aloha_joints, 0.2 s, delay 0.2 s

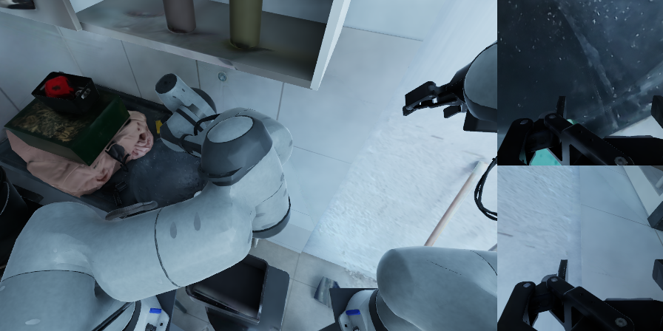R joints -4 -64 -8 -161 -2 125 -6, 345 -364 541, 47 2 -88, 2 100 3, 88. L joints -78 74 73 -118 -109 121 105, 638 181 186, 38 -19 -91, 78 59 20, 87. Camera -93 30 888, 63 -2 -78, 0 -100 2
[-1.355, 1.300, 1.269, -2.057, -1.911, 2.117, 1.834, 0.99, -0.073, -1.109, -0.137, -2.811, -0.036, 2.185, -0.099, 1.00]

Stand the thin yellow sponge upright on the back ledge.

[-1.083, 1.375, 1.328, -1.763, -1.524, 1.975, 1.836, 1.00, -0.073, -1.109, -0.137, -2.811, -0.036, 2.185, -0.099, 1.00]
